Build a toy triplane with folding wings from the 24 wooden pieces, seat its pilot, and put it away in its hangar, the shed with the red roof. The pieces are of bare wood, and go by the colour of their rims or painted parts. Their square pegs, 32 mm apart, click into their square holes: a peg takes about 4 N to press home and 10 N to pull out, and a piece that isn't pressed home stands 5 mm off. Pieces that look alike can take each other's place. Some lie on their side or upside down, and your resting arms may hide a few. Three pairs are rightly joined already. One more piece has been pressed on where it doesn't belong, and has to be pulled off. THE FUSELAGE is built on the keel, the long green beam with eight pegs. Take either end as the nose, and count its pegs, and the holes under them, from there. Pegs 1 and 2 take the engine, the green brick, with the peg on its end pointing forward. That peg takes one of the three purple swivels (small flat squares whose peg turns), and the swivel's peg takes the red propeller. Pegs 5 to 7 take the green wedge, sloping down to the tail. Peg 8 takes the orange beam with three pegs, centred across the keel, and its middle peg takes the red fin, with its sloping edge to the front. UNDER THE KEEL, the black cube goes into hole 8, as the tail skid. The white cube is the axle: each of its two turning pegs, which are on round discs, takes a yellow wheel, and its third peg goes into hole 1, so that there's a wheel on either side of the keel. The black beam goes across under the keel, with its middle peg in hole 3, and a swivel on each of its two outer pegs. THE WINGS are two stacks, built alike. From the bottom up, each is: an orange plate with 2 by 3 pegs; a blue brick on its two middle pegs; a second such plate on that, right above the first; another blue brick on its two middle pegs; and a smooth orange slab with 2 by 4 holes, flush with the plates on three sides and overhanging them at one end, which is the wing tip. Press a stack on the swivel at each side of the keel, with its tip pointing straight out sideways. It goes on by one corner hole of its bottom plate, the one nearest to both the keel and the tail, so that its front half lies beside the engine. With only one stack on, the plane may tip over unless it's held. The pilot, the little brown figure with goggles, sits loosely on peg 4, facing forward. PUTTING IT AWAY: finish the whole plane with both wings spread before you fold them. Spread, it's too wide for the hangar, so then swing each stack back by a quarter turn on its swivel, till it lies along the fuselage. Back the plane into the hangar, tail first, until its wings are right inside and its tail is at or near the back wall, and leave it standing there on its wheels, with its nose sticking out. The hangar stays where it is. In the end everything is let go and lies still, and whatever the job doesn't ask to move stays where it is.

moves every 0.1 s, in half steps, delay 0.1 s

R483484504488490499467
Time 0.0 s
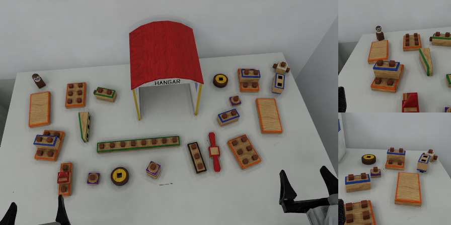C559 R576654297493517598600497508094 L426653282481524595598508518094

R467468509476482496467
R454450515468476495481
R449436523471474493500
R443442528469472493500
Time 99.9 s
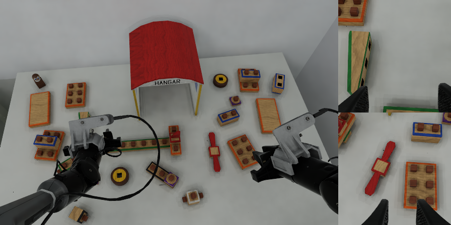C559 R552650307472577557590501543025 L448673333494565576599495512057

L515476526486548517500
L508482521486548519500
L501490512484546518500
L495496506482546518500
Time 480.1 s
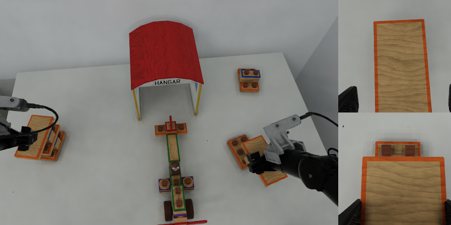C559 R560673316481585550593500537063 L404655322507588548599499488074

R499510494494500499490
R498510496494500499490
R498510496494500499490
R498508496
R498508498
R500506500
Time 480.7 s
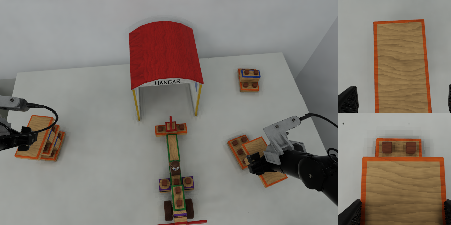C559 R560674315481585549593500536063 L404655322507588548599499488074

hold
hold
hold
hold
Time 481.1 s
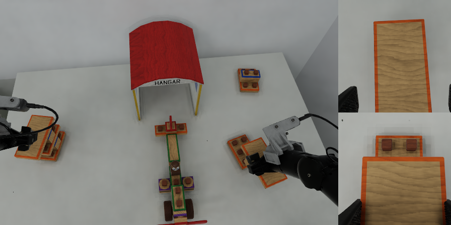C559 R560674315481586547593500536063 L404655322507588548599499488074

R492498523
R484498539
R483496543
R483494543
R486494541
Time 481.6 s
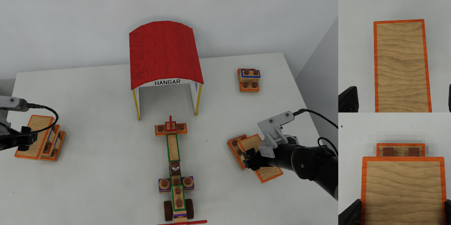C559 R558675319481587545593501536063 L404655322507588548599499488074

R488494539506500503490
R490492533508500503490
R491490529508500501490
R491490527508500501490
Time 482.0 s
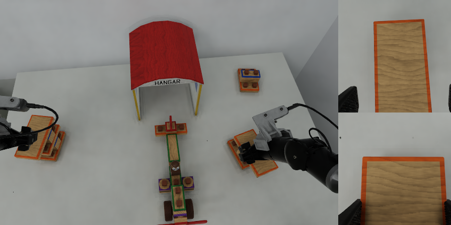C559 R556677323481587545593501537063 L404655322507588548599499488074

R494494521506502501490
R496498516506500501490
R497500512506500501490
R499496512508500501490
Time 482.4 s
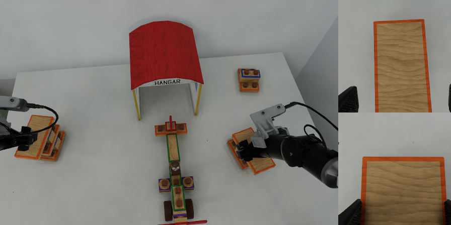C559 R555678325481587545593502536063 L404655322507588548599499488074

R499494510508500501490
R499492506506500501490
R500494504
R500494502
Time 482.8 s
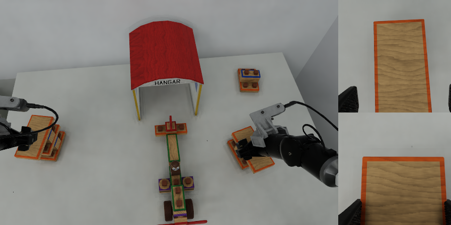C559 R555678326481587546593501536063 L404655322507588548599499488074

R500494502
R500494502
R500494502
R500496500
R500496500
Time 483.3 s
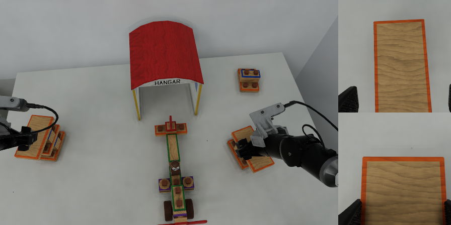C559 R555678326481586547593501536063 L404655322507588548599499488074

R500496500
R500496500
hold
hold
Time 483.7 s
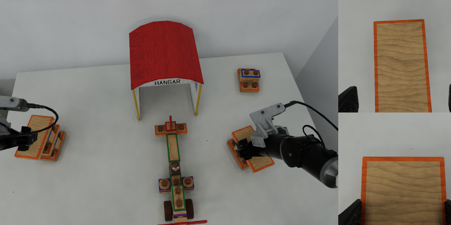C559 R555677326481586547593501536063 L404655322507588548599499488074

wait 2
R500504500
R500510500
R502510500
R502510502
R500512502
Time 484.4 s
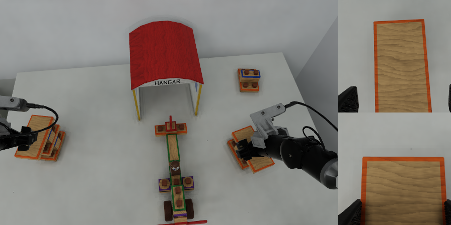C559 R555678326481586548593500536063 L404655322507588548599499488074

R500512500
R500516500
R500516500
R500514500
